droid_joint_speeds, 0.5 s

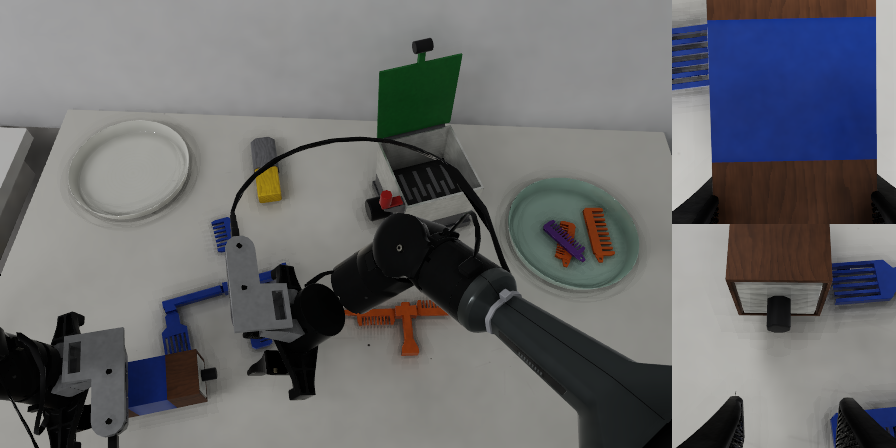R joints 38 126 -96 49 56 -94, 266 133 85, -15 61 -78, 96 26 2, 41. L joints 13 80 -34 -28 49 108, 213 301 62, 9 -28 -96, -96 -28 -1, 52. Camera 89 31 688, 50 4 -86, 7 -100 0

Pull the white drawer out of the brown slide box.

[0.00, 0.00, 0.00, 0.00, -0.01, 0.00, 0.55, -0.01, 0.15, 0.11, -0.12, -0.23, 0.18, 0.88]
